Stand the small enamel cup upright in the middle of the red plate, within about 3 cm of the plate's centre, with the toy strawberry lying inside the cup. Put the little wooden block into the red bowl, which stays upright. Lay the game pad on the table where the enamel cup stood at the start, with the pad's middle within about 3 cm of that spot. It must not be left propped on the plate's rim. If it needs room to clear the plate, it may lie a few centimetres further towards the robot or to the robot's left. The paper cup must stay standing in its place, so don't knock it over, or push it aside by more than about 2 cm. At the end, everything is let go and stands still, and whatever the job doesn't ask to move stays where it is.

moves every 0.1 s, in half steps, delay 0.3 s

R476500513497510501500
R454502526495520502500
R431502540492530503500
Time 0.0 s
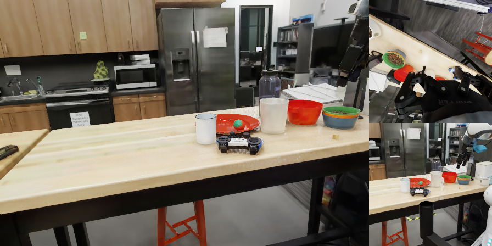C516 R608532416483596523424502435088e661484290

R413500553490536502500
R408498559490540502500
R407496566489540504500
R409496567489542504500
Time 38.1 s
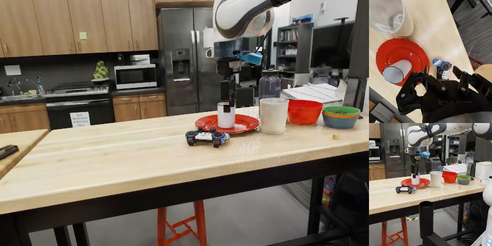C516 R535551445501600500466501406080e614469356

R605486476
R605488476500506504500
R604492475500514504500
R604494475500518504500
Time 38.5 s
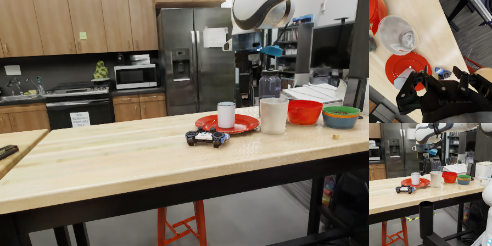C516 R549546444502600500466501406080e619466348

R601496476501520503500
R601500476501522503460
R600504478503524504460
R600508478503526504461
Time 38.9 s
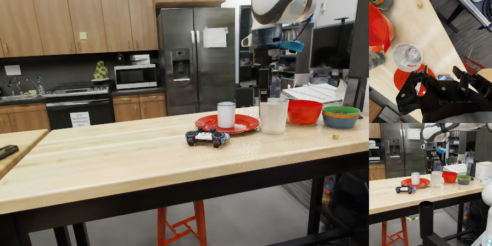C516 R564544443502600500459500409080e624464341

R597512479503526504472
R597516481503524504482
R596518483503522504492
R594520486503520504500
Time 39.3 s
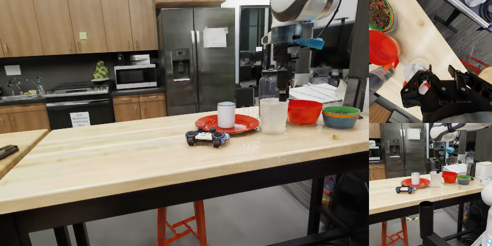C516 R579544441502600499449500414050e628464334

R595522489505520503500
R595524489505520503500
R596528492506520501500
R597532494509520500500
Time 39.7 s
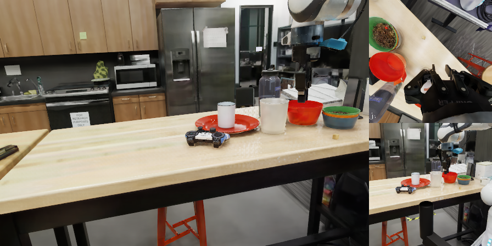C516 R593545440501600498440499420037e631464329

R595536498509522500500
R570530499510516498500
R561534499508518497500
R553536502509518495500
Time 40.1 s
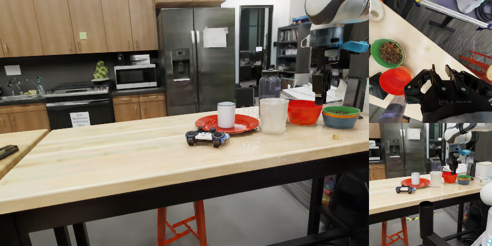C516 R606548438499600496432497427037e633464325

R550538502509520495500
R541530503509516495500
R532530503508512497500
R522530504510508498500
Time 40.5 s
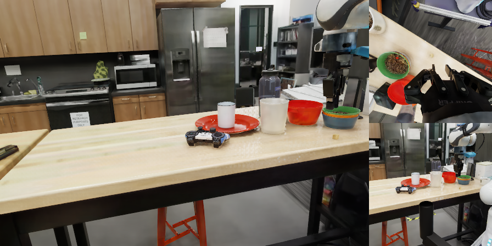C516 R615552438499600496425497434037e633465323

R518532504511506496500
R516532504509506495500
R514530503509506495500
R515528505508506497500
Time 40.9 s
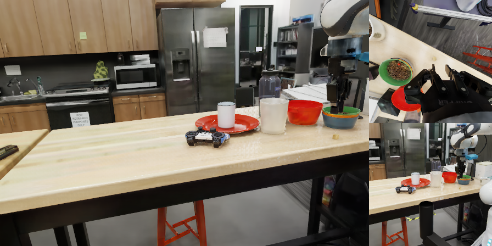C516 R618556437499600497422497438037e633465323

R515526505508504497500
R514524507508504497500
R514518507508504497500
R512514508508502497500
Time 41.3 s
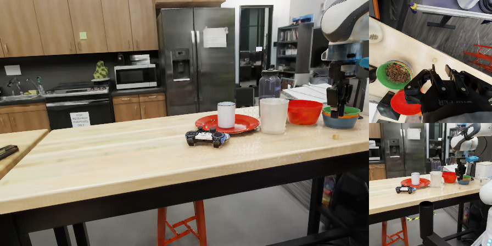C516 R619559437499600497420497439037e633465323

R512512508508502497500
R512510508508502497500
R512510508508502497500
R511508505506502496500
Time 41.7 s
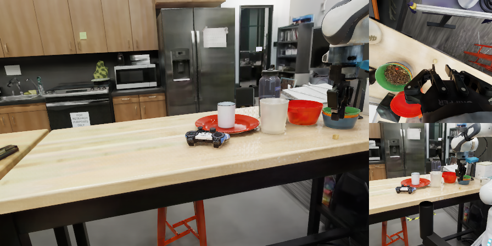C516 R619561437498600497420497440037e633465323

R508504502
hold
hold
R498496499
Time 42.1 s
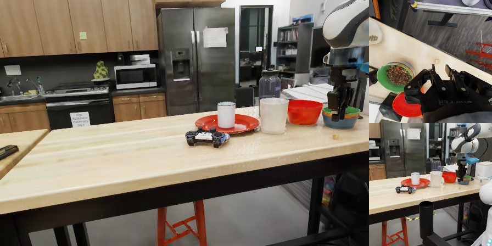C516 R620562438499600500419499441037e633465323

hold
hold
hold
hold
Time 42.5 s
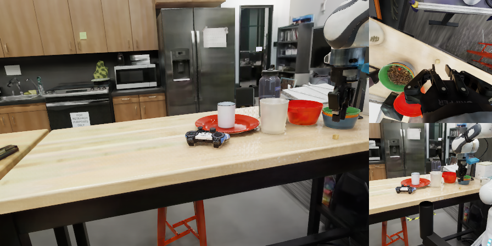C516 R621562438500600501419500441037e633465322

hold
R500522500
R499540502498504499500
R499556502
R498560504
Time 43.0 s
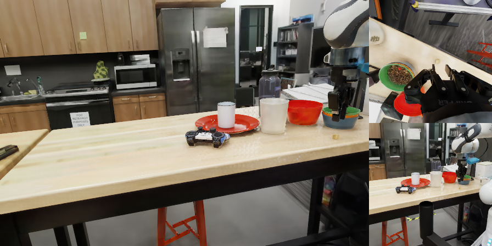C516 R620562438500600501419501441037e633465322

R499556506
R498540508
R498532508
R500526509
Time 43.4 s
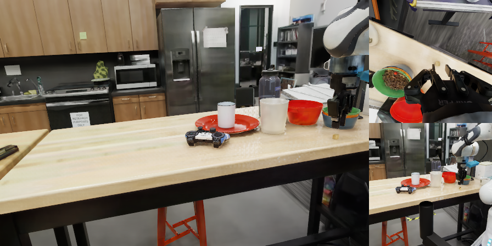C516 R620568437500600501418501442037e633465323

R498526508
R498526508
R499528506
R499528506
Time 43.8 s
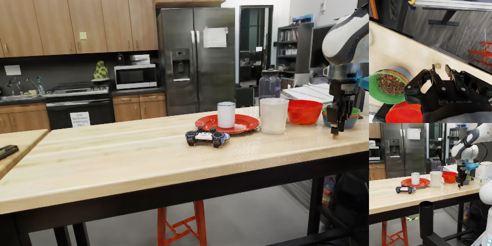C516 R620572437500600501418501442037e633464325

R498524508
R500518509
R500512509
R500508509
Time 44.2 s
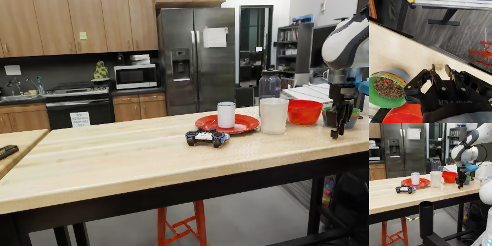C516 R620575437500600501418501442037e632464327

R500508509
R498506508
R499506506
R499504506500500500462
R499500506500500500462
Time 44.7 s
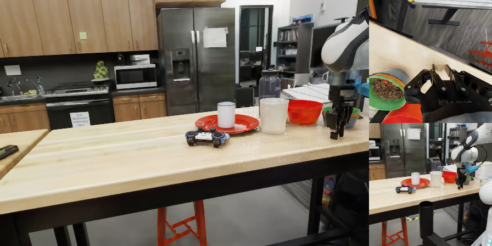C516 R620577437500600501418501442037e632464328

R500498504500500500465
R501498503500500500476
R499500502500500500484
R500500500499500502484
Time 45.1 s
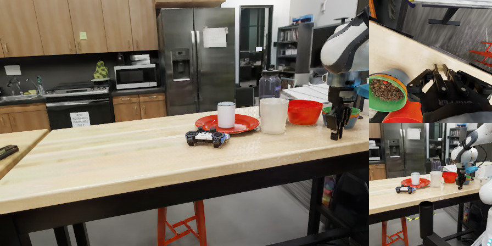C516 R620577438500600501418501442020e632464329

R500500500499500502484
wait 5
R496498498
R496498498
R496498498
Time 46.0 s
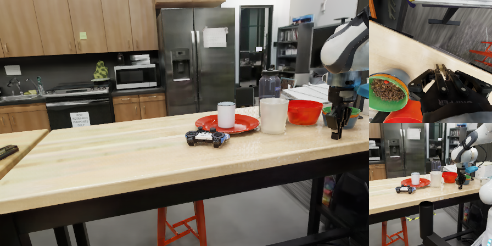C516 R621577438500600501418501443015e632464329

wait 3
R499470502
R499442506
R497426528
R496420545
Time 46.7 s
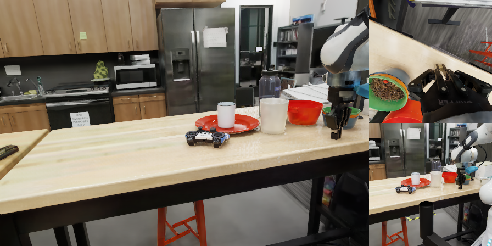C516 R620577438500600501418501443015e632464329

R496426558
R494434566
R492444574
R491450581
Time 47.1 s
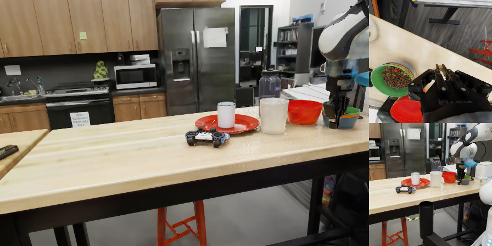C516 R620568443500600502418501443015e632464330

R490454584
R491454587
R489460590
R488464592
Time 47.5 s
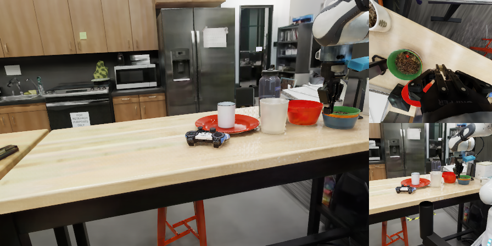C516 R620558453500600503418502443015e632464336

R486480596
R486494600
R487518598
R486534596
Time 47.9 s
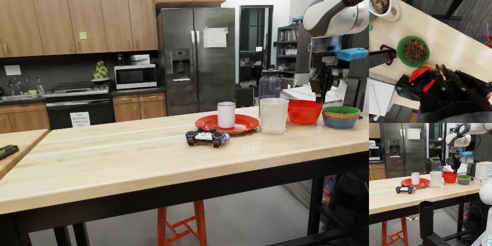C516 R619552466500600502418502443015e630465347

R489552586
R490562580
R493546559
R494550544
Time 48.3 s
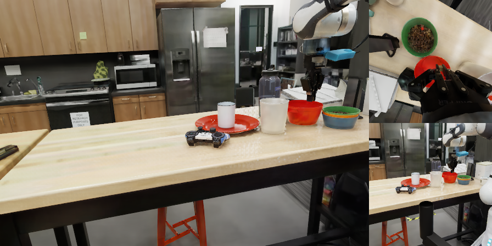C516 R617554479500600502418501442015e628468359

R495548533
R495548524
R496534518
R496532512
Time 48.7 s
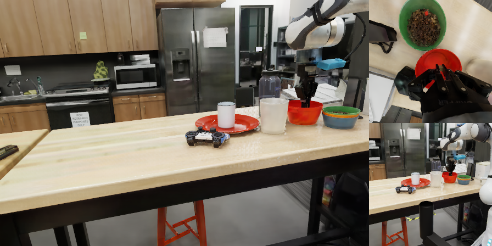C516 R617563486501600499418500442015e626472370

R498528508
R497528505
R498528504
R496528503
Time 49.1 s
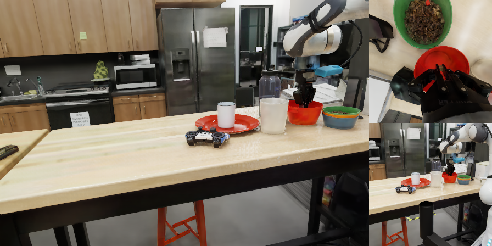C516 R617568488501600498418500442015e625473373

R497526501
R497526501
R497524501
R497518501
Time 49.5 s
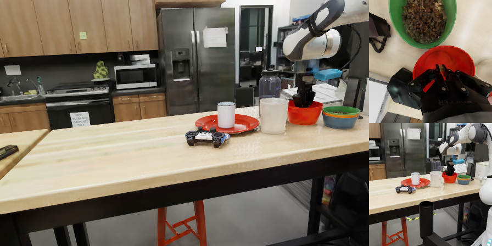C516 R617571488501600498418500442015e625474374

R497512501
R497508501
R497506501
R498504499504500502514
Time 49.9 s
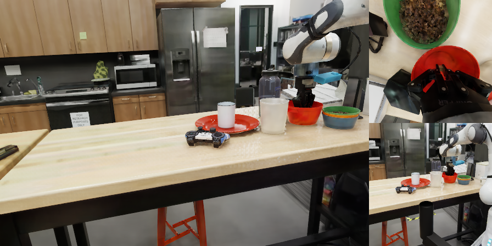C516 R617574488501600498418500442015e625474375

R499502497502500501514
R498498495502500501514
R498496495500500500507
R498496495
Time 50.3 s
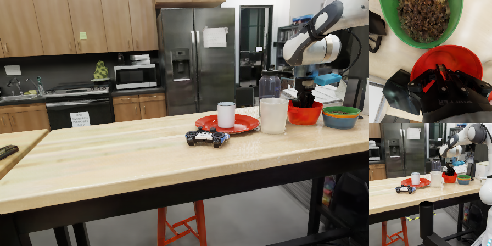C516 R616575489500600500418500442015e625474375

R500494496
R500494496
R502496496
R502498496
hold
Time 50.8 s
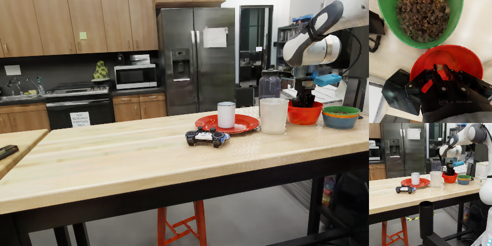C516 R616575489500600500418500442029e625474375

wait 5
R500472500
R500446500
R501408498
R500380500
R503366495500500500540
